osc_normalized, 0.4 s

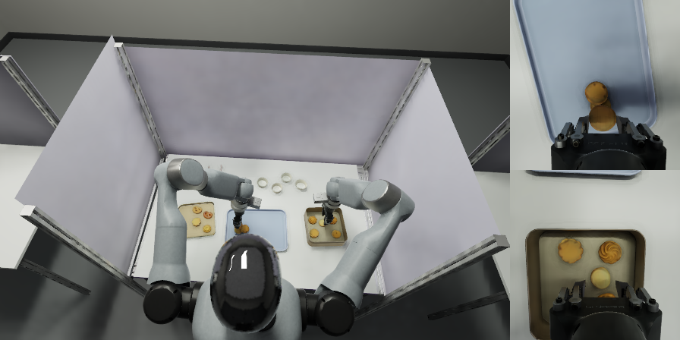R 491 -330 52, 0 0 -100, 100 8 0, 48. L 433 85 69, -6 6 -100, -99 15 7, 42. Camera -142 -19 1387, 56 3 -83, 6 -100 1

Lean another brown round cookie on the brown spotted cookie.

[0.000, -0.009, -0.052, 0.000, 0.000, 0.000, 0.06, -0.013, -0.052, 0.000, 0.014, 0.000, 0.008, 0.24]
